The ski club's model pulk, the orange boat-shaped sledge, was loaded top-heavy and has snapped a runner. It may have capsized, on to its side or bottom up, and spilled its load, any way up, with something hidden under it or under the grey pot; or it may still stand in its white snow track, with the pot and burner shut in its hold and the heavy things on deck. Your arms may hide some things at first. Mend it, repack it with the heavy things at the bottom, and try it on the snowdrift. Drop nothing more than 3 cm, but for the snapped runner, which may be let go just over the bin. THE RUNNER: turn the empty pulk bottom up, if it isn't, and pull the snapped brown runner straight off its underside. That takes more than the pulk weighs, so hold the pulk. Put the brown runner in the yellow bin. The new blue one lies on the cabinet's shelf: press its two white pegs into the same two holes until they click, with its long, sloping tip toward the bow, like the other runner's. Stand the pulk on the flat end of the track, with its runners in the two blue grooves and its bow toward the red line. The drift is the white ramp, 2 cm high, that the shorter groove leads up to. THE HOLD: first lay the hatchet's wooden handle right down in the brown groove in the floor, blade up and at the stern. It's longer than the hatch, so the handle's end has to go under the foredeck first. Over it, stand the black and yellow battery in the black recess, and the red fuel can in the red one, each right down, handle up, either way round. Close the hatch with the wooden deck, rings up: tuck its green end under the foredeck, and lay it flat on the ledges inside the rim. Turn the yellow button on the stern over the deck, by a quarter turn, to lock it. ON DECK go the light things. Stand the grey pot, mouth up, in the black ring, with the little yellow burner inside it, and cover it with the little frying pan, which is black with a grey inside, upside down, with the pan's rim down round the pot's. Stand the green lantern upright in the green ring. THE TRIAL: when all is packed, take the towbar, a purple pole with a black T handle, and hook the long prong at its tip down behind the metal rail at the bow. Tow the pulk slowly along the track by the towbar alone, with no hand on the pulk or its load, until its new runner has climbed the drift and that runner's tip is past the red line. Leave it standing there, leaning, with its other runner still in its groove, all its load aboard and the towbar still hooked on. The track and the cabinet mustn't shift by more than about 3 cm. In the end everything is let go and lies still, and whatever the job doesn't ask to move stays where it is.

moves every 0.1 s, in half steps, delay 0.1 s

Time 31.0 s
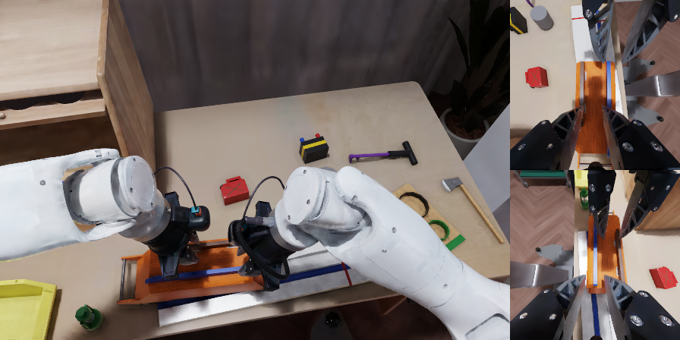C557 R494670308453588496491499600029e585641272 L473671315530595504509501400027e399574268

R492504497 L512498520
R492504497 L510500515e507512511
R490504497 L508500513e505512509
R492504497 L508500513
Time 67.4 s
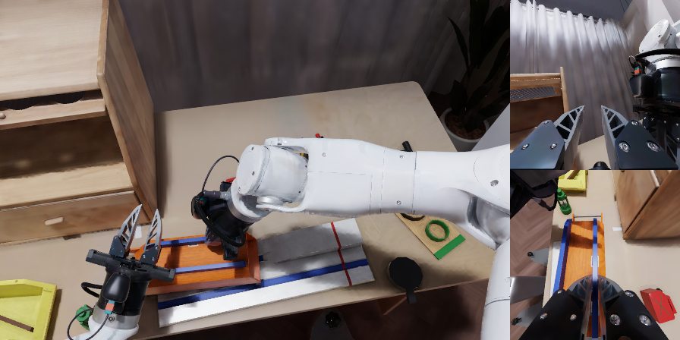C557 R477679324452588495490500600010e577596300 L454650325527462589596519479023e386623235

R501506494498500500507 L488502499
R502508496 L490500499
R508498497 L490500499
R512488499 L490500499
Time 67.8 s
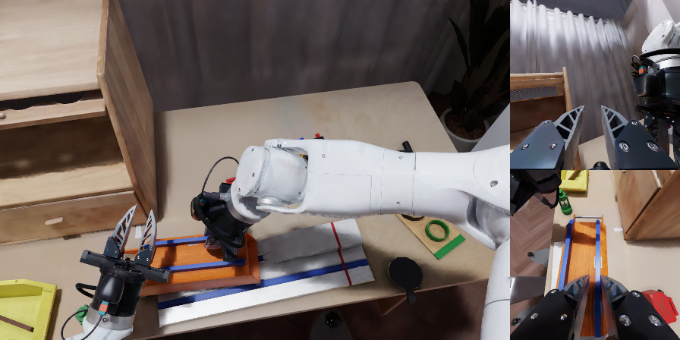C557 R477679323452587495490500600017e578595299 L451650325527462589596519479023e385622234

R513464494 L490500499
R512446485 L490500499
R496460467500500500508 L492500499
R487486458500500500508 L494500499
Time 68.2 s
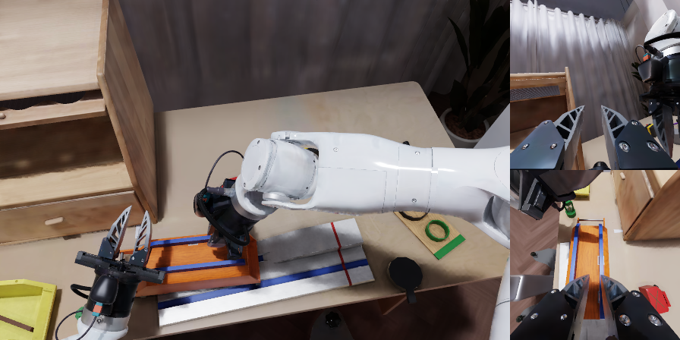C557 R478671319452588495491500600022e580593298 L449650325527462589596519479023e385621233

R485498456500498500505 L494500499
R488500464 L496500500
R491500473e494488503 L498498500
R493504477e491484505 L498498500
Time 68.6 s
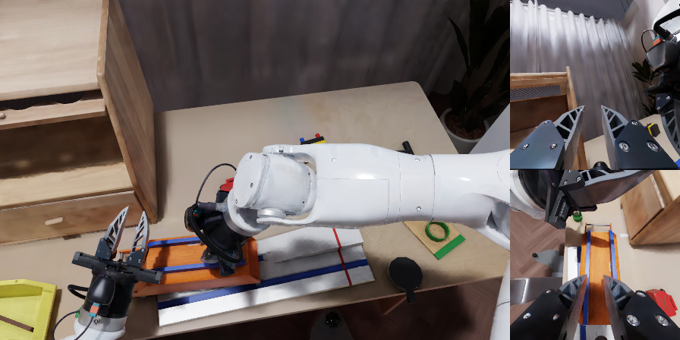C557 R476671313452587495491501600025e580593298 L449650325527462589596519479023e385621233

R494504483 L496498500
R494504483
R494504483 L498500500e501504492
R494504481 L498500500e501504492
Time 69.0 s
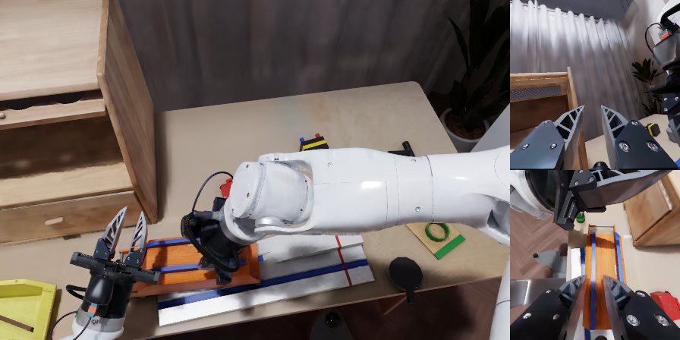C557 R475672310452588496490500600025e579591299 L448650324527462589596519479023e385620232

R494504483e489486505 L494500499
R495504487e487480505
R498502496
hold
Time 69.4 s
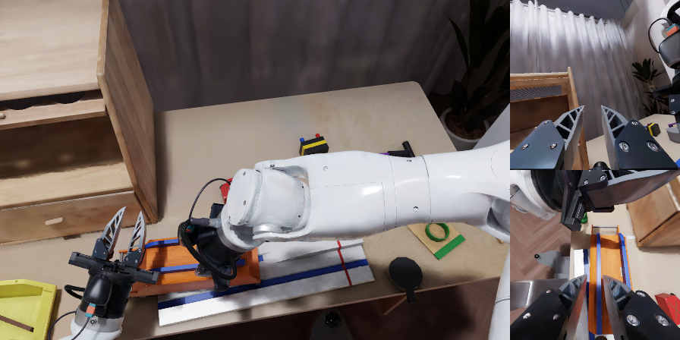C557 R474672309452588495490500600025e578590299 L447650324527462589596519479023e384621231

hold
hold
R490510503
R479518508
R477526505
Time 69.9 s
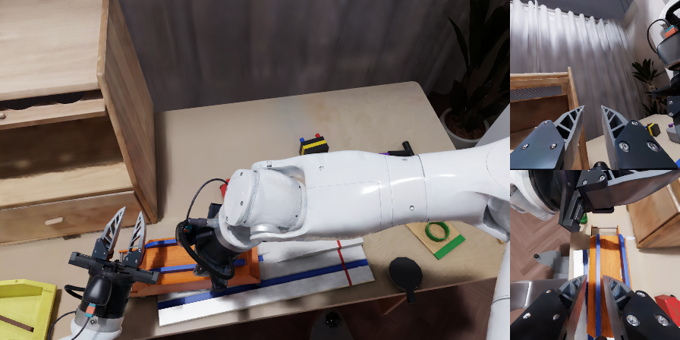C557 R472674309452588495490500600025e576591300 L447650324527462589596519479023e384621231

R482528502
R488524499
R490520499e481498508
R492516499e481494506
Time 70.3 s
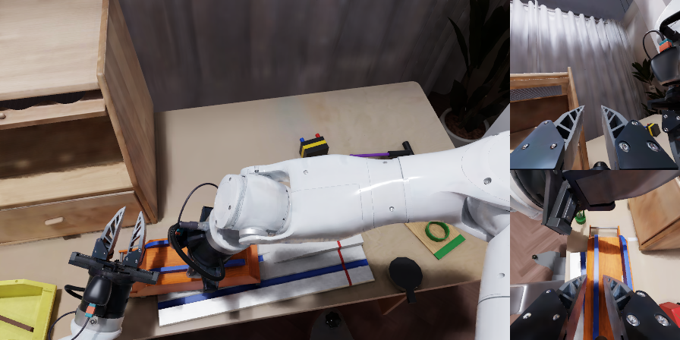C557 R469678309452588495490501600025e572593302 L447650324527462589596519479023e384621231

R494514501
R494514501
R492514499
R494514497
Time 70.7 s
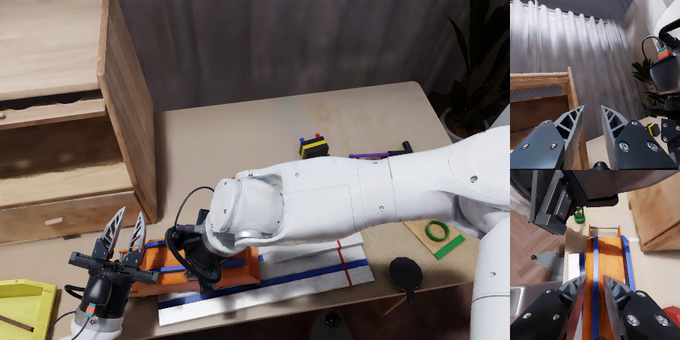C557 R467680310452588495490500600025e570592302 L447650324527462589596519479023e384621231

R498508498498500498475
R500504500498500498475
R500502500500500500488
R500502498500500500493
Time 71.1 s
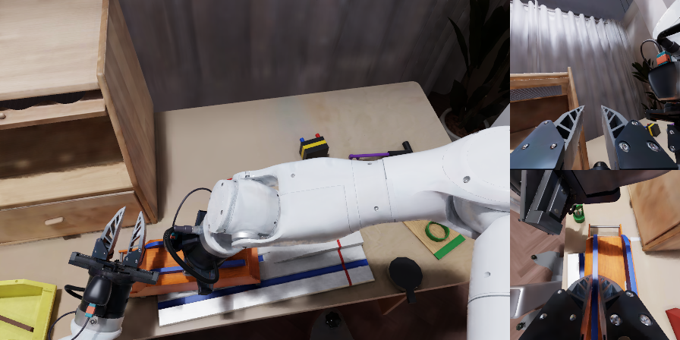C557 R467681310453588495490501600008e569593303 L447650324527462589596519479023e384621231

R500502498500500500493
R500502498500500500493
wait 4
R502490498
R502480498
R507462507494502503493
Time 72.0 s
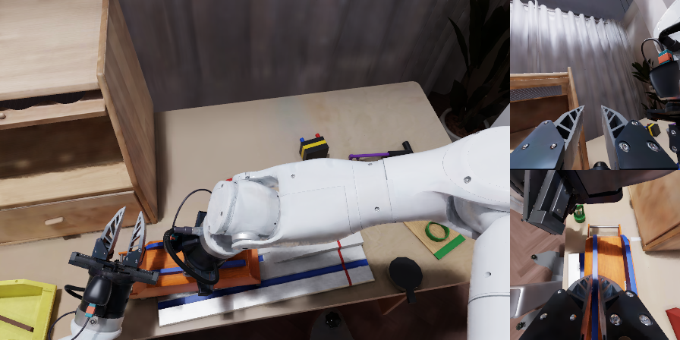C557 R468681309453588494490501599008e570592302 L447650324527462589596519479023e384621231

R512446518491506507493
R524446531484514512493
R534454534478518515493
R543462542474522517493
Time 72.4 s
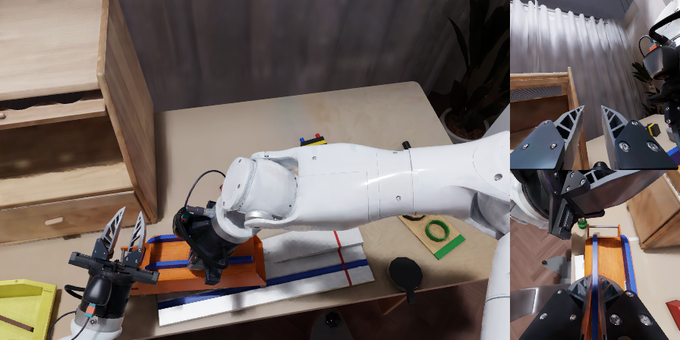C557 R474671312445582484498517598008e579591298 L447650324527462589596519479023e385621231

R545464544474522519493
R545466544474522519493 L512502499505496509521
R548468540472522519493 L526502499510494517521
R546466540472522519493 L541504497513494526511
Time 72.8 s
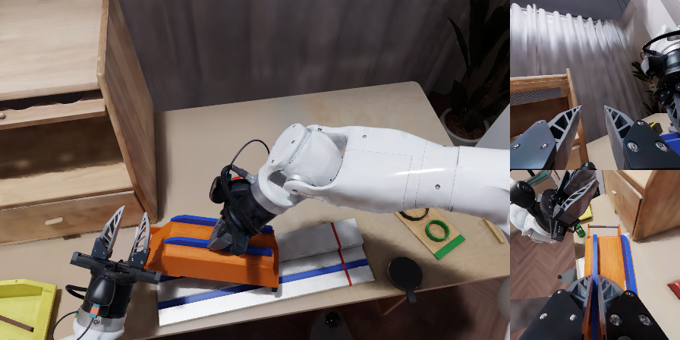C557 R482666318434572477508536593008e587592294 L450650324527460588595526482043e386623232

R547466542472522519493 L545506495514492532500
R546466540472522519493 L549506496516490534500
R548468540472522517493e529522477 L549506496516490534500
R548468540472522517493e525522479 L549504496516492532500e518532500
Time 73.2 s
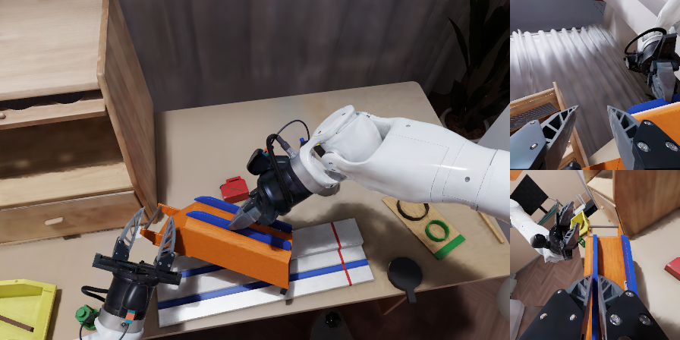C557 R492661324423558474515557581008e594594289 L460651323532458585586551493044e389628234

R546466540470522518493 L549504496516492532500e519532496
R548466538470522518493 L547506496516490532500
R548466538472522519493 L549506496516490534500
R548468538472522519493 L549506496516490534500
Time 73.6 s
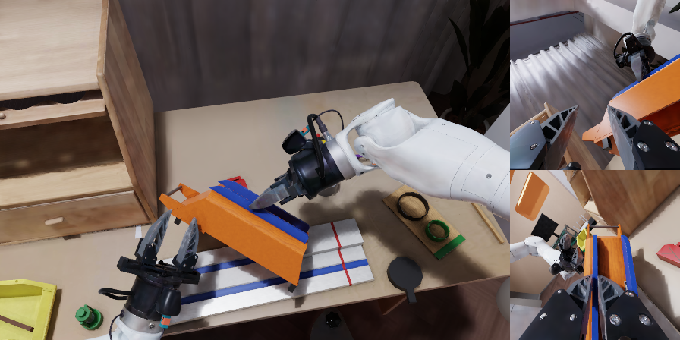C557 R503654332412540475518578561008e598598286 L472651322538456581567573508044e393633236

R548466538472522519493 L549506494516492532500
R546468536472520517493 L551506496516492534500
R544470536474518517493 L551506496516492534500
R531476526482514512493 L551504496516492532500
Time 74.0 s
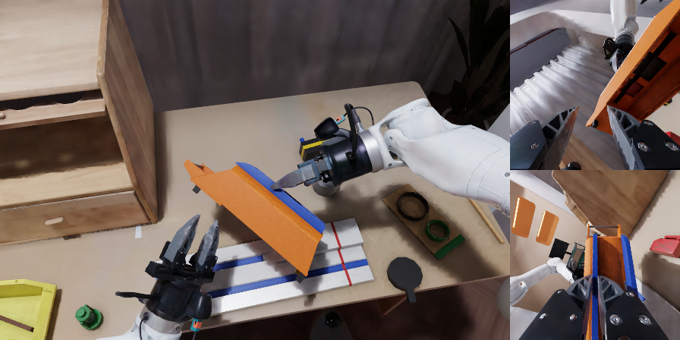C557 R512649338405525481515589542008e599599284 L483652321544457579546586522044e396637238

R520484517489510507493 L547504498516492532500e517518506
R509486509495504505493 L529502497510496519500e512512501
R503488506 L520504498506494515500
R500490504 L527504497510494519500
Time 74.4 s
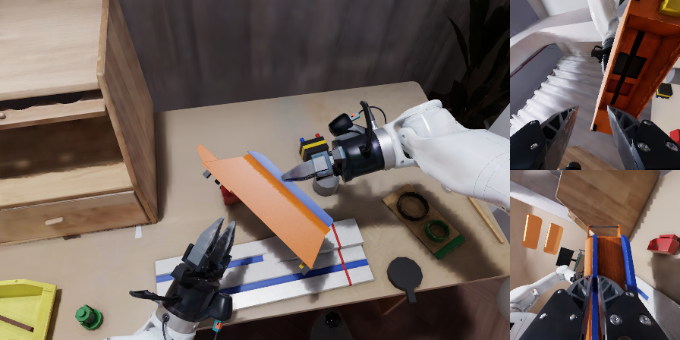C557 R514648340404523483515591538008e600600284 L489653321547458578530591530044e398639240

R498490502 L529500497508496515500
R498490502 L522502499506498513500
R498492502 L514500498505500509500
R498492502e497484506 L510500499505498507500
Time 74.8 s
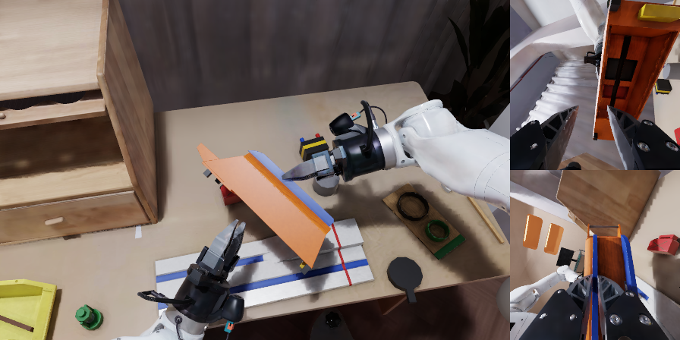C557 R514648340404522483514591538008e599599284 L493653320550459577522591534044e400639242

R500494502e497482506 L514502500505498509500
L516502498505498511500
L516500498505498511500
L512500497503498506500
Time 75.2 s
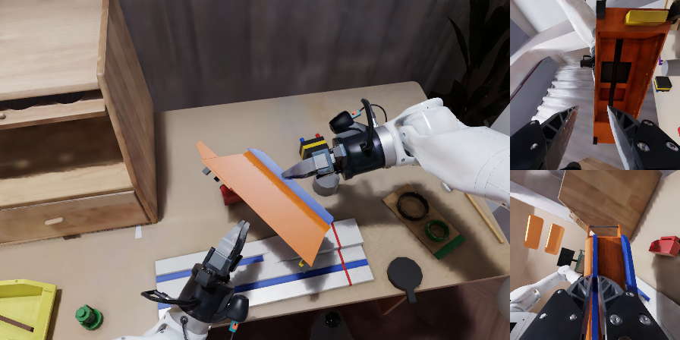C557 R513647340404522483514591538008e599598284 L495654320551460576514591538044e400640243

L506498499
L504498498
hold
hold
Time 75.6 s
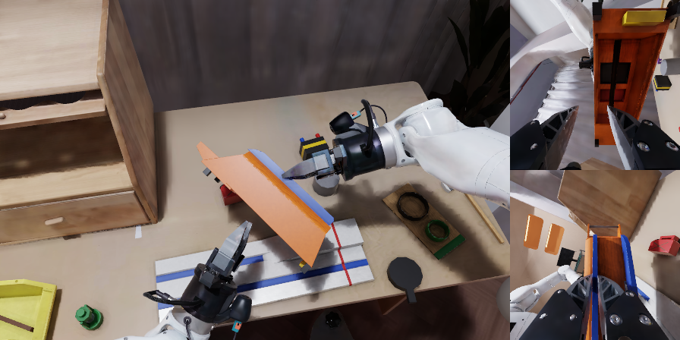C557 R514647340404522483514591538008e599598284 L496654320551460576514591538044e401640243

hold
hold
hold
L511496511500498500488
L523492525498496498488
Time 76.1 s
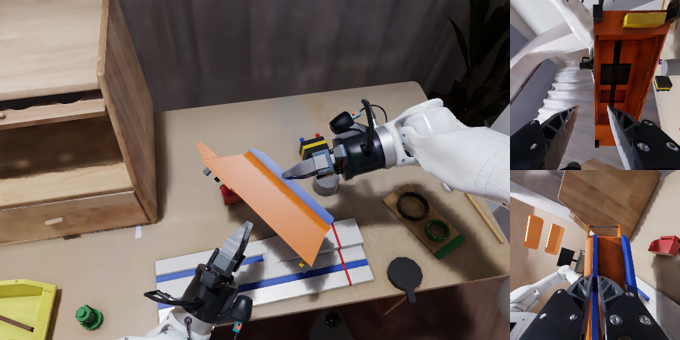C557 R514647340404522483514591538008e599598284 L497653321551460577514591538039e401640244

L520488531498498498493
L513488528
L509492523
L510494517
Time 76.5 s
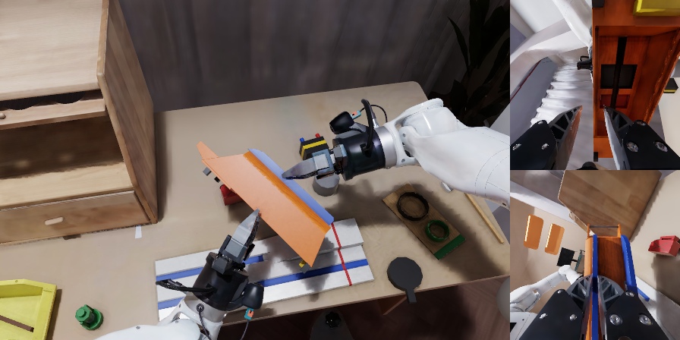C557 R514647340404522483514591538008e599598284 L502651326550460577515591538032e404641247

L506496515
L504496515
L501498510
L503496510
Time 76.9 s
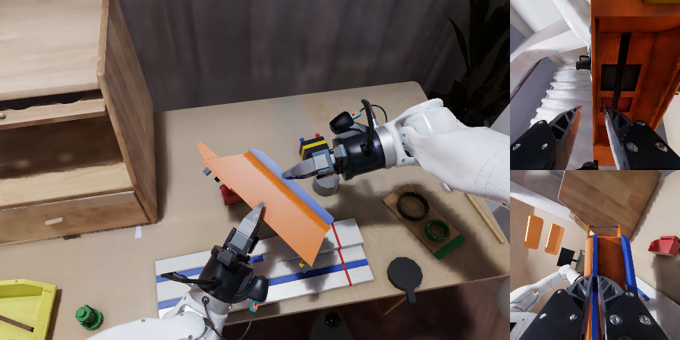C557 R514647340404522483514591538008e599598284 L503650328550460577514591538032e406642249

L505496513
L504496515
L499500510500498500468
L498500504500498500468
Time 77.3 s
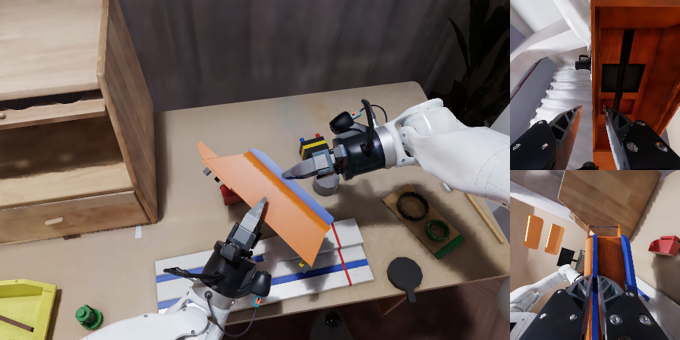C557 R514647340404522483514591538008e599598284 L504649329549460577515591538017e406642250

L498502502500498500483
L498502502500500500494
L498502502500500500494
L498502502500500500494
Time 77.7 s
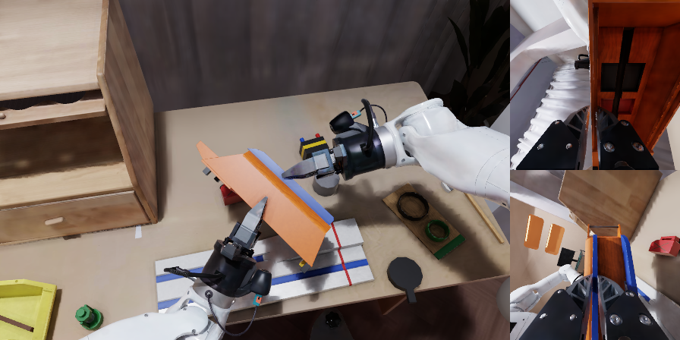C557 R513647340404522483514591539008e599597285 L504649330549460577514591538007e407642250

hold
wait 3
R500500500498500500519
R500500500498500500519
R500502500500500500513
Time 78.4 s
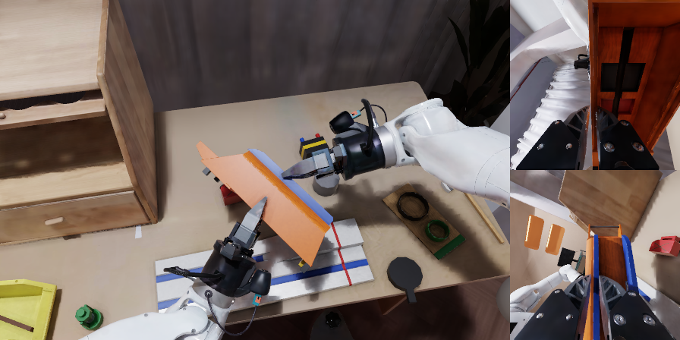C557 R513647340404521483513591538024e599597285 L503650330549461578514592537007e407642250

R500504498 L502492498
R500504498 L502492498
R500504498 L502494498
R500504498 L502496500
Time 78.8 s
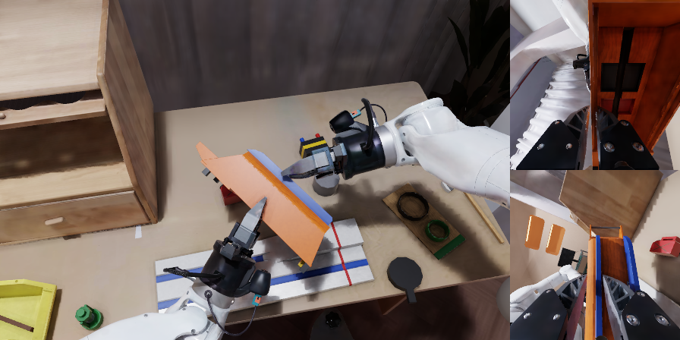C557 R513647340404521483513591538025e599597285 L503650330549461578514592538007e406642250

R500504498 L500496500
hold
R518498504
R535494506
R553496512500504496500 L498500496501502506494
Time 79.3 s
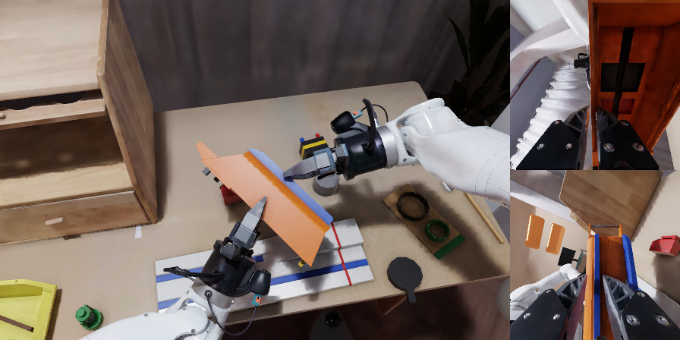C557 R516647340404521482513591538025e600597284 L504649330549460577514592538007e405641250

R561498513503506494500 L497500494503506512494
R563502514505506493507 L493504489504512521494
R563508514507508491507 L492504485507518529494
R565516514509510489500 L490504485508518533494
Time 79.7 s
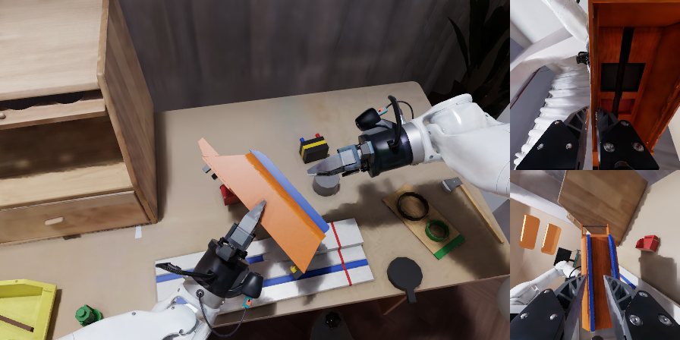C557 R530649342405528488521589541031e603596280 L502650327563467570501591541007e399633251

R567524512510512485500 L488504484508518533494
R567528512512512483500 L490506483506520533494
R567526512512512485500 L488506484506518533494
R567528512510512485500 L488508484508518533494
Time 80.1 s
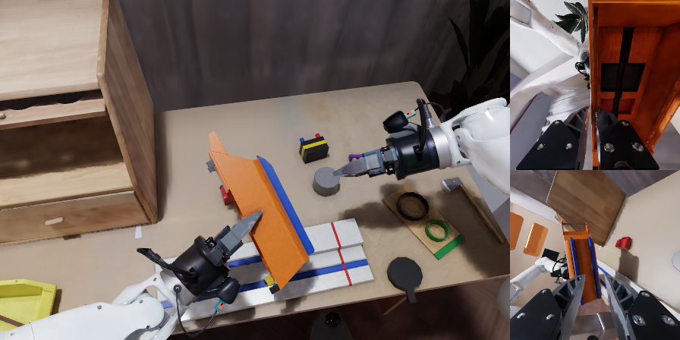C557 R542654344408539497533583545031e607595276 L500651324578480560487588546007e392623250

R567528512512512483500 L488512484508518533494
R567528512512512483500 L486514486508518533494
R565526510512512485500 L486514486508518533494
R567528510512512485500 L485516488508516535494
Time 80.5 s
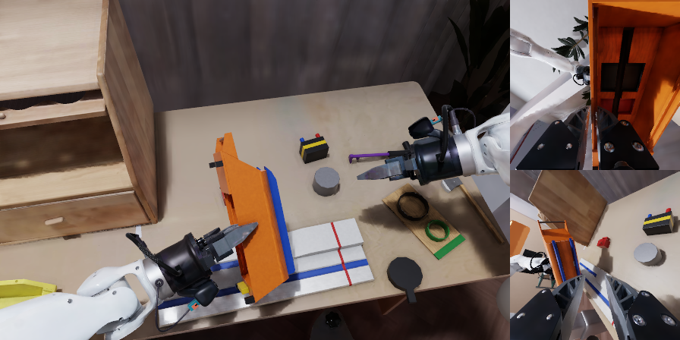C557 R555661347413549508547574549031e610595270 L498654320589498546474580555007e387614249

R567528510510512483500 L485514488506516533494e486472484
R567528512510512483500 L486514486506518533494e488476484
R567526512512512485500 L485512490508516531494
R569530510512512483500 L485510490510516531494
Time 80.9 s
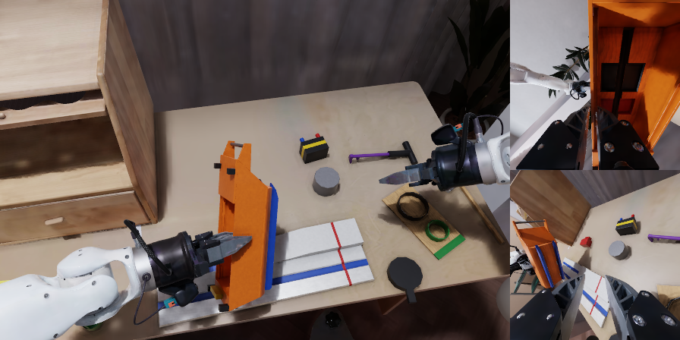C557 R571668350422559521560562551031e613595265 L495658316592521532462566564007e385607247

R569532508510512483500 L485514488508518533494
R568532508510512485500 L485516488506518533494
R568532508512514483500e511512475 L485516488508516533494
R568534506510514483500e509512475 L485518488508516533494
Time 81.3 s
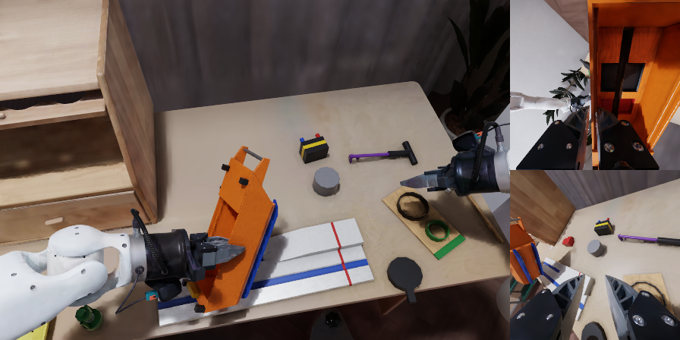C557 R583674352431566531571550550031e614595262 L493662312589540522457554573007e384603247

R566530506510512485500 L485518488508518531494
R568532508510512483500 L487518488508518531494
R569530508512512483500 L488518486508518533494
R568532506510512485500 L488518486508518533494
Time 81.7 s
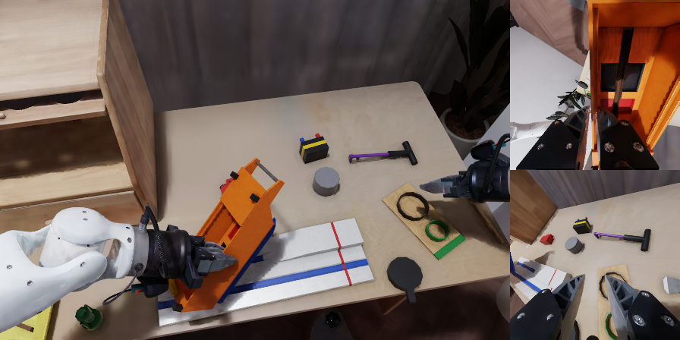C557 R596680354442570542580537548031e616597259 L489666309579560513457538582007e384599250

R570534504510512485500 L490518487508518531494
R568532506510512483500 L490520487508518531494e510494519
R570534506510512483500 L488522486508518533494e511496524
R568532506510512485500 L490522487508518533494
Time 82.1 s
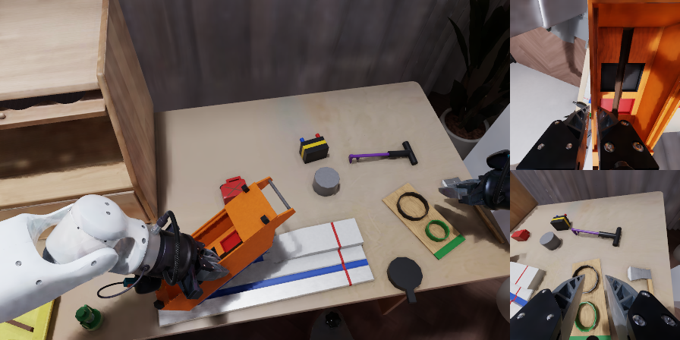C557 R610686356455572553587523543031e616598258 L486671306562578507461523589007e386596254

R566534506508512483500 L490524487508518533494
R560532507508510485500 L490528487507516529494
R550528506507510489500 L491526489505514525494
R540522503505508491500 L491520491506512521494
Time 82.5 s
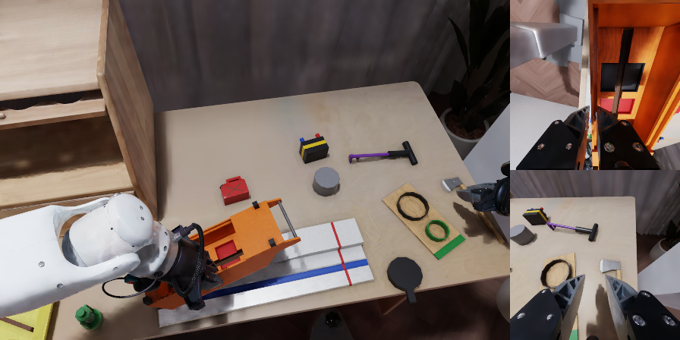C557 R623692358467572561592511537031e615600259 L484676302545589504469511595007e390594261

R530518502505506493500 L493518493506510519494e521472529
R526514503505504493500 L493520493504510519494e524468531
R522514501503504494500 L491518495504510519494
R518510502502504496500 L490514497504506515494
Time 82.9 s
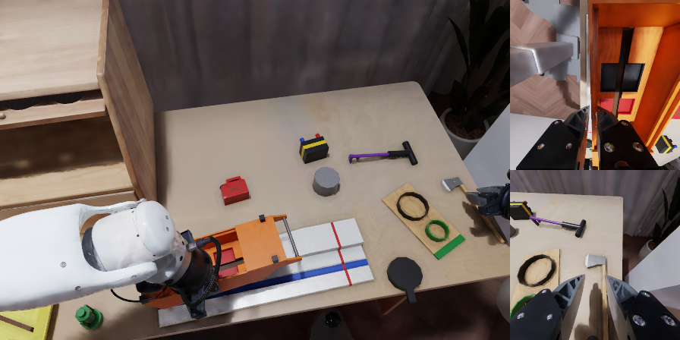C557 R629695358474571565594504534031e615601260 L482680300531595504477503597007e394589266

R514508502502502496500 L494510497503504508494
R512508501 L496508500501502506494e518468518
R512508501502502496500 L496508502501502506494e522460521
R514508502e500510496 L491506505503504508494
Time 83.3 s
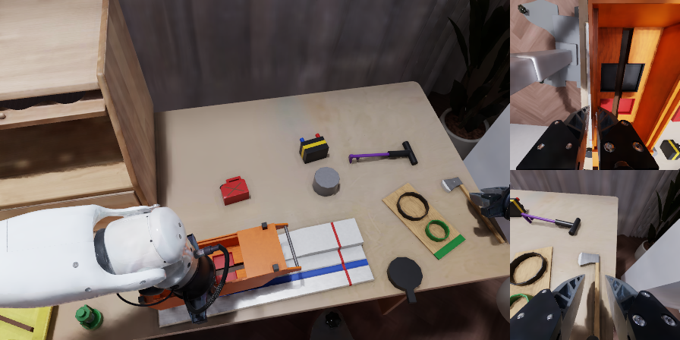C557 R632696359476571566594501533031e614602261 L482681299527596504480501598007e397586269

R510506501500502498500 L494508501503502506494
R506504501 L496506503
L498504502e507486505
Le507486505
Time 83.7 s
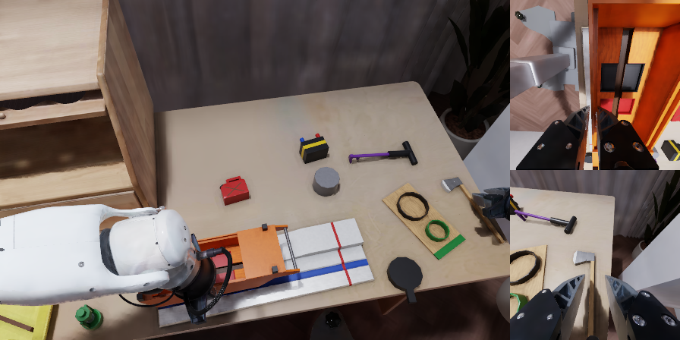C557 R633697359477571567595500532031e614603261 L482682299526597505480500598007e399584270

L497500506
L498502504
hold
hold
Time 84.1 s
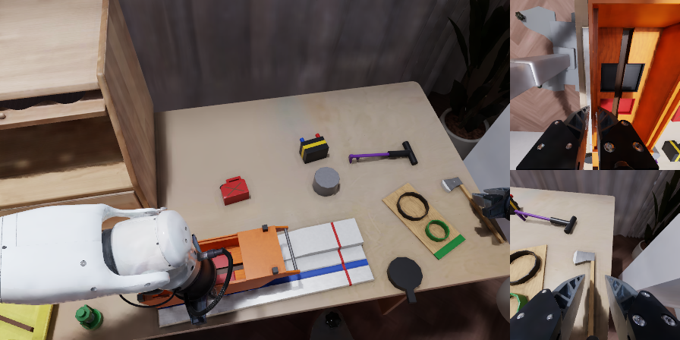C557 R633697359477571567595500532031e614603261 L482682300525597505481500598007e399583271

hold
hold
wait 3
L500506500
L500512500
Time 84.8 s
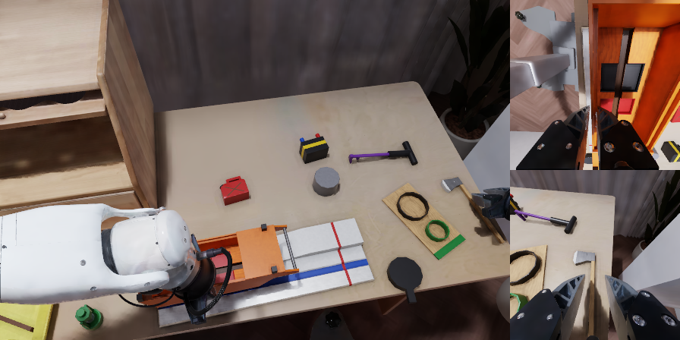C557 R633697359477571567595500532031e614603261 L481682300525597506480499598007e400583271

L500512500
L500514498e515482510
L500516498e517478512
L494510501
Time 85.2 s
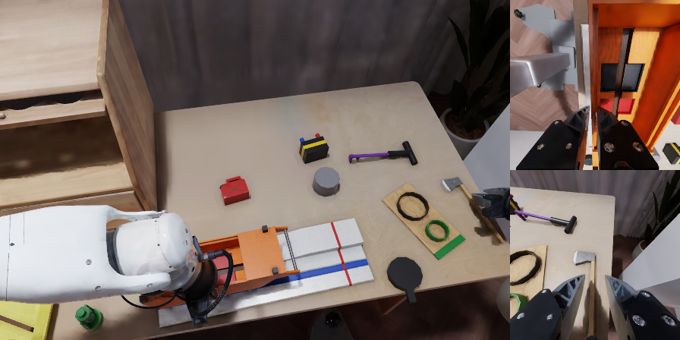C557 R633697359477571567595500532031e614603261 L482685300526597506480500598007e401582272

L496510502
L500514500
L500514498
L500514496e513490510
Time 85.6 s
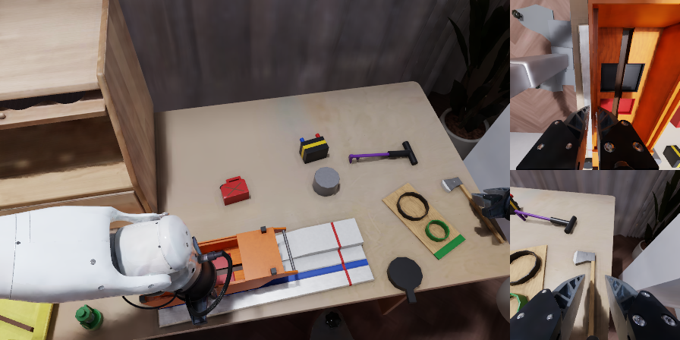C557 R633697359477571567595500532031e614603261 L481687300525597506480499598007e402581273

L500514498e515488510
L496510500
L498508502
L500510500
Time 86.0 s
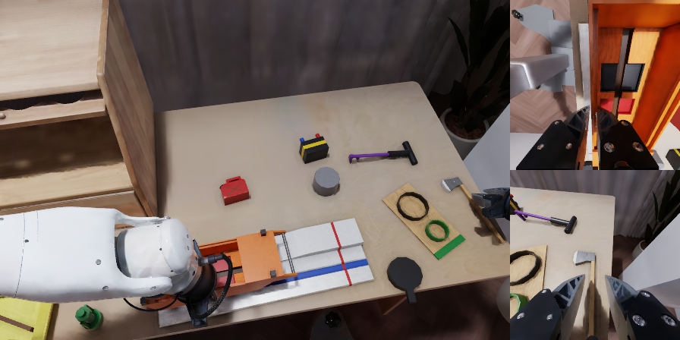C557 R633697359477571567595500532031e614603261 L481689300525597506480499598007e404580275

L500512498
L500514498
L498514498
L500500500
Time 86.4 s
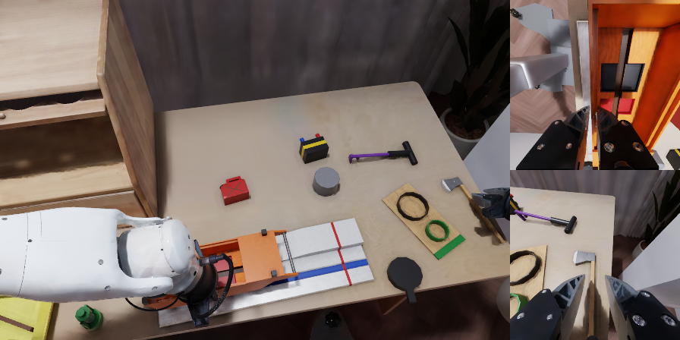C557 R633697359477571567595500532031e614604261 L482690300526596506480499598007e404581275

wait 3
R498504504
R495508509
R495508509
R497506510
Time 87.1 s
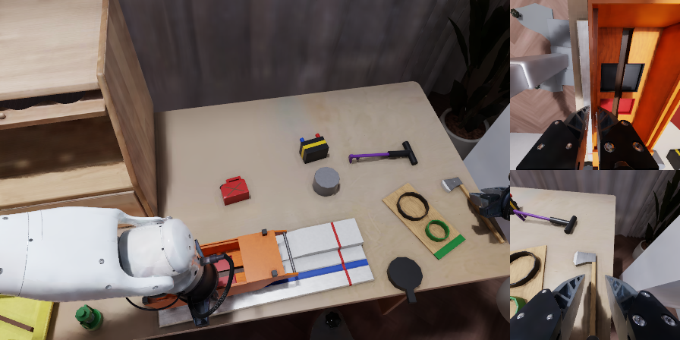C557 R632698360477571566595501532031e613604262 L482690300525597506480499598007e405581275

R499506510
R497506508
R495508507
R495508509
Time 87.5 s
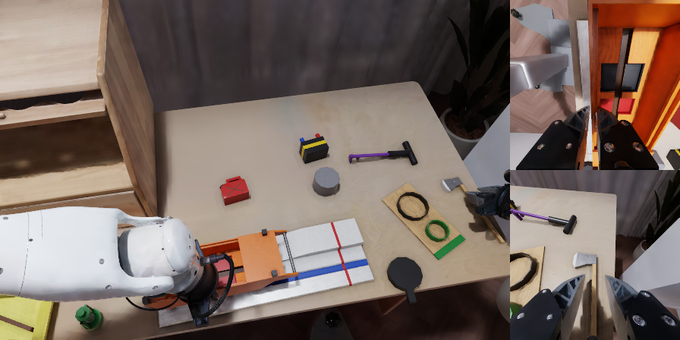C557 R631700362477571566595500532031e612606264 L482690300525597506480499598007e405581275

R495506509
R497506510
R497506512
R495506509
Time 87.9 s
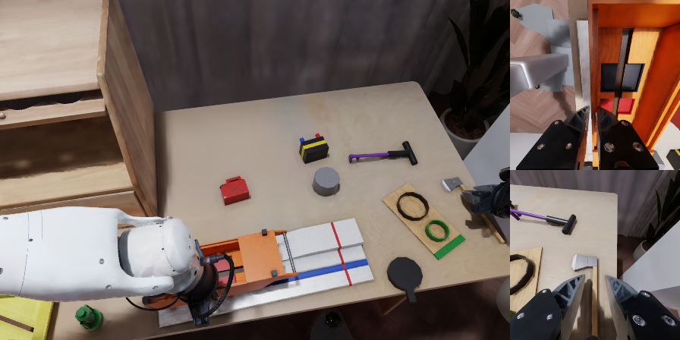C557 R630702364478571566595500532031e611607266 L482690300525597506480499598007e405581275

R495506509
R497508510
R497506508
R500508502
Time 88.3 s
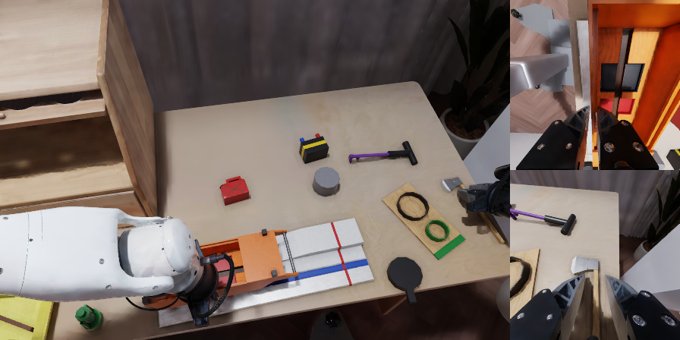C557 R629703366477571566595500532031e609609268 L482690300525597506480499598007e405581275

R502510500
R500512500
R500510500
R500510500
